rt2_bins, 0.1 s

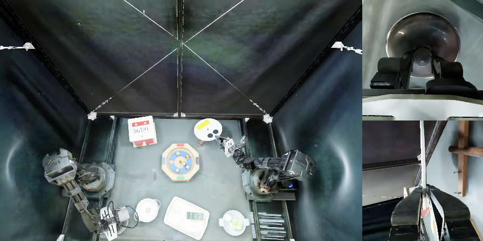R 238 -218 130, 78 54 -33, -25 -21 -94, 5. L -213 320 54, 8 -15 -99, 90 43 1, 25. Camera -206 -10 1247, 44 0 -90, 2 -100 1

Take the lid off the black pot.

0 128 128 128 128 128 128 255 128 128 126 128 128 128 255
